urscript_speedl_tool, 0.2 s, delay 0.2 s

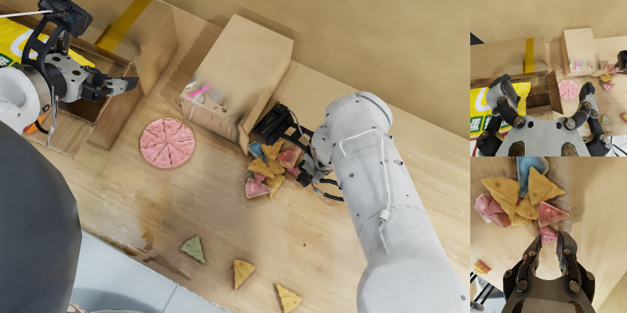R 136 945 350, -14 98 12, 64 0 77, 29. L -207 750 467, 48 56 68, 82 0 -58, 120. Camera 965, 0 93 37, 100 0 0

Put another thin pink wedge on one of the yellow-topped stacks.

speedl(in_tool([0.015, -0.016, -0.133, 0.02, -0.01, 0.01]), a=5) # right
rq_move(212) # right
speedl(in_tool([0.000, 0.000, 0.000, 0.00, 0.00, 0.00]), a=5) # left
rq_move(0) # left
